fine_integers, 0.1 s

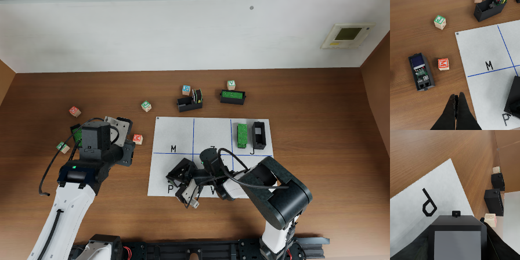R 238 59 36, 10 87 -47, 42 39 82, 40. L 308 196 195, 63 -16 -76, -25 -97 0, 0. Camera -6 -3 899, 45 -2 -89, -3 -100 0
23818,5935,3601,-6348,-25106,-15346,3996,30809,19553,19482,28505,-3594,10434,0

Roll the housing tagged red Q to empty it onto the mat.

25435,7181,4720,-7139,-25706,-12732,2648,30808,19542,19490,28505,-3594,10434,0
